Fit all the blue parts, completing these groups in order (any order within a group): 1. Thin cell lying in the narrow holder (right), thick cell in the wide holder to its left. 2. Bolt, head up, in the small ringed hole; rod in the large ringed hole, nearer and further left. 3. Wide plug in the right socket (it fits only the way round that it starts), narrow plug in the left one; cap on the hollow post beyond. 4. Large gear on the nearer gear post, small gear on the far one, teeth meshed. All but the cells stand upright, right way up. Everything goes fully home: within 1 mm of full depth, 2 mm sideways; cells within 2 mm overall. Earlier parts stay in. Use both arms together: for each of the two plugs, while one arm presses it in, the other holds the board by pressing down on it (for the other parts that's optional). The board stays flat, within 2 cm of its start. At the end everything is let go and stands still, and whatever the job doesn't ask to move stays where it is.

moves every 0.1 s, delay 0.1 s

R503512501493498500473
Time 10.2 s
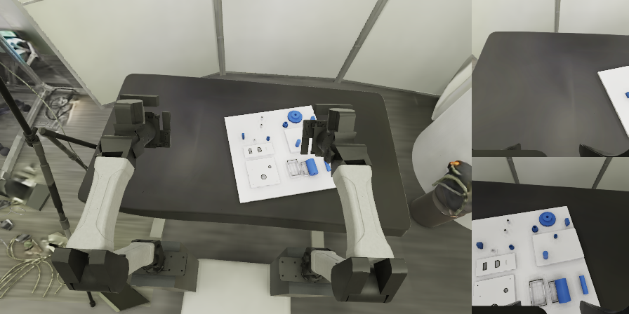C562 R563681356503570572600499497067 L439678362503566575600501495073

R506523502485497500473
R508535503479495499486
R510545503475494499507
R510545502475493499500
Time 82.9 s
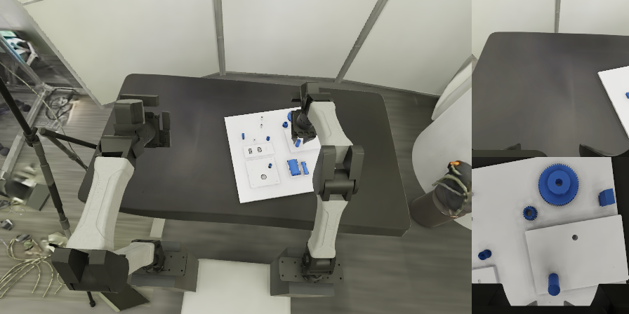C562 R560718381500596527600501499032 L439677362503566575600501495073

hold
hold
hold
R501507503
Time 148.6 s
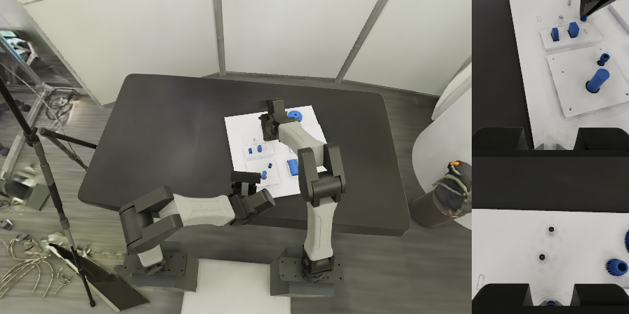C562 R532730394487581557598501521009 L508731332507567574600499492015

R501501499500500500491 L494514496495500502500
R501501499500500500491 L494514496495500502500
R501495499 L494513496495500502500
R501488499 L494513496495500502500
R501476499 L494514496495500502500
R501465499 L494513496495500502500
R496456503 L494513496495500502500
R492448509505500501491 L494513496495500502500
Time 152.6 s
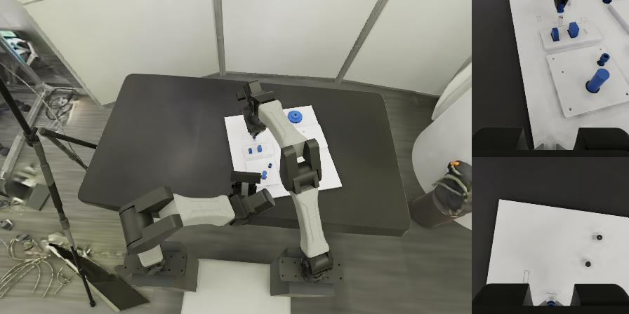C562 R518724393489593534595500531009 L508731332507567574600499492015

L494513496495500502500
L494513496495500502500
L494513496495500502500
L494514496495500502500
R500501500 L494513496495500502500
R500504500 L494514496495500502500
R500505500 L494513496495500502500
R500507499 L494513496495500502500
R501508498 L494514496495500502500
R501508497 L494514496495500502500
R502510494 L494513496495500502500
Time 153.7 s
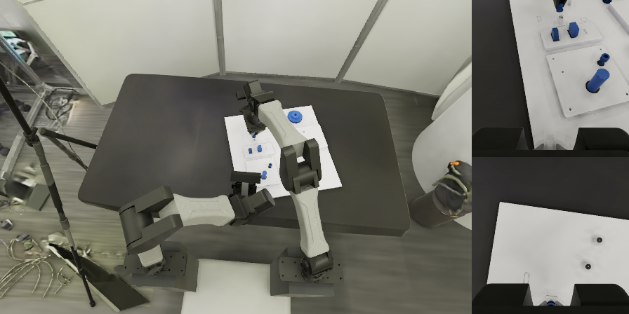C562 R518724394488593535595500531009 L508731332507567574600499492015

R502509492 L494513496495500502500
R503508492 L494513496495500502500
R503506493 L494513496495500502500
R502504493 L494514496495500502500
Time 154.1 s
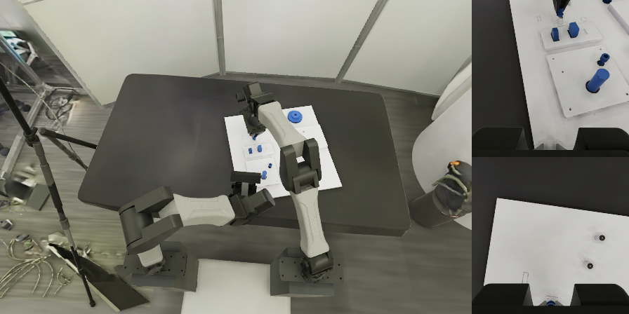C562 R518726393489593534595500531009 L508731332507567574600499492015

R502503493 L494513496495500502500
R502503493 L494513496495500502500
R502503493 L494514496495500502500
R502503493 L494514496495500502500
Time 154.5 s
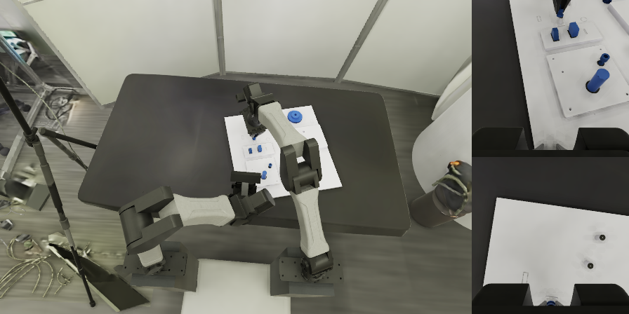C562 R518726393488593535595500531009 L508731332507567574600499492015

R502503493 L494513496495500502500
R502503493 L494513496495500502500
R502503494 L494513496495500502500
R502503495 L494514496495500502500
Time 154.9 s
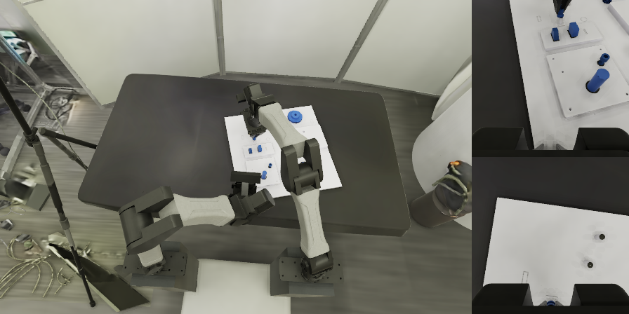C562 R518726392488593535595500531009 L508731332507567574600499492015

R501502497 L494514496495500502500
R501501498 L494513496495500502500
R501501498 L494514496495500502500
R501501498 L494513496495500502500
R501501498 L494513496495500502500
L494514496495500502500
R500500499501500500491 L494513496495500502500
R500500500502500500491 L494513496495500502500
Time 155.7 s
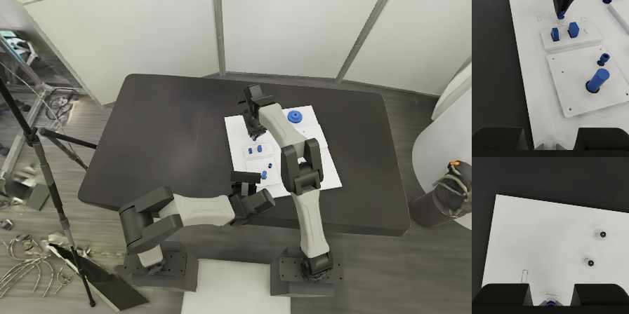C562 R518727392488593535595500531009 L508731332507567574600499492015

R501501499503500501491 L494514496495500502500
R501501499503500501491 L494514496495500502500
R501501499503500501491 L494514496495500502500
R500500499503500501491 L494513496495500502500
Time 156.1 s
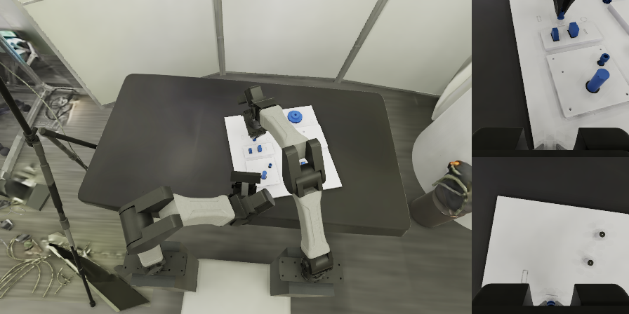C562 R518727392487591539595500531009 L508731332507567574600499492015

R500501499503500501491 L494513496495500502500
R500501500503500501491 L494514496495500502500
R500500500503500501491 L494514496495500502500
R500501500503500501491 L494514496495500502500
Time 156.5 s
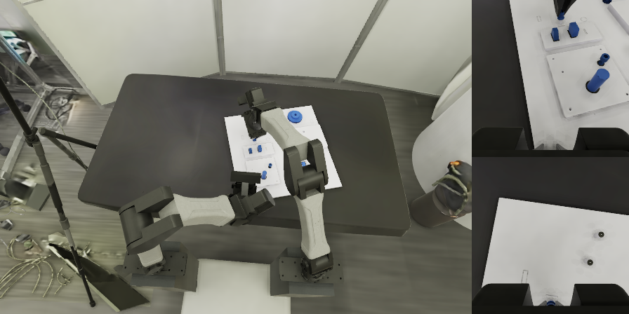C562 R518727392486590541595500531009 L508731332507567574600499492015

R500501500504500501491 L494513496495500502500
R500501500504500501491 L494513496495500502500
R500501500504500501491 L494513496495500502500
R501501501503500501491 L494513496495500502500
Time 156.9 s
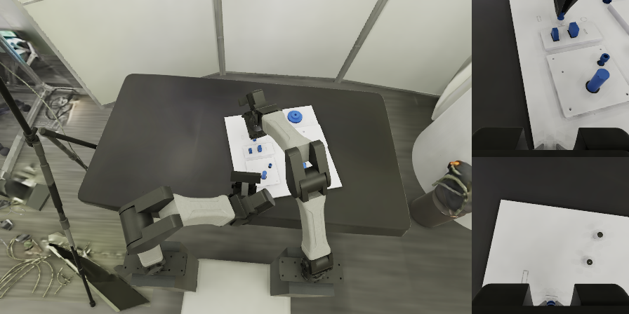C562 R518727392485588546595501531009 L508731332507567574600499492015

R501501501503500501491 L494513496495500502500
R500501501504500501491 L494513496495500502500
R499501501504500501491 L494513496495500502500
R500501501504500501491 L494513496495500502500
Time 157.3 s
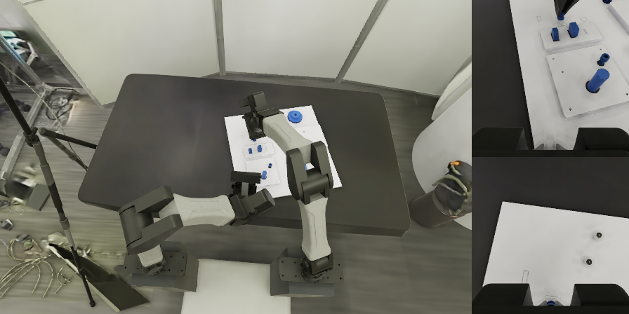C562 R518727392484586548595501531009 L508731332507567574600499492015

L494514496495500502500
L494513496495500502500
L494513496495500502500
L494513496495500502500
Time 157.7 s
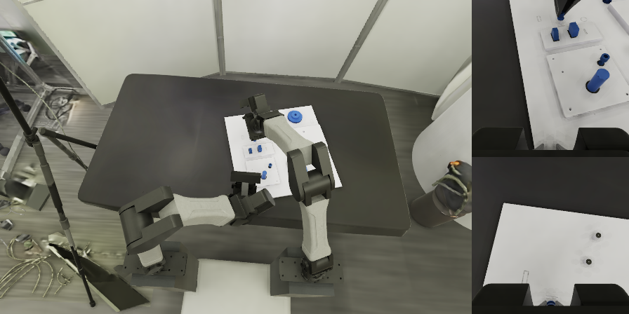C562 R518727391483585550595501531009 L508731332507567574600499492015

L494514496495500502500
L494513496495500502500
L494513496495500502500
L494514496495500502500
